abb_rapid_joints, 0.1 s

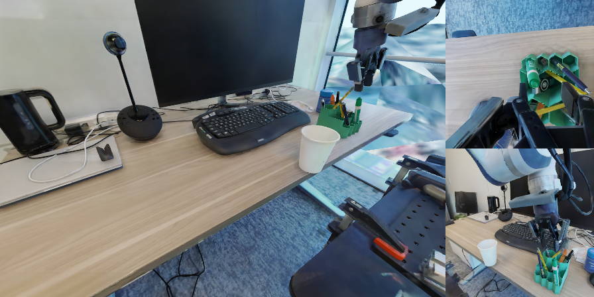R joints -22 23 6 -113 -24 132 1, 564 -218 173, -10 -24 -97, 2 97 -24, 42. Camera 267 459 326, 74 -40 -54, -49 -87 -3
MoveAbsJ [-22.5,22.7,6.2,-113.0,-23.7,131.8,1.4], vmax, fine, tool0;
g_MoveTo 41.9;

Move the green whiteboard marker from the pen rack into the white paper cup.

MoveAbsJ [-22.6,26.7,5.2,-111.5,-24.7,134.5,1.7], vmax, fine, tool0;
g_MoveTo 42.2;
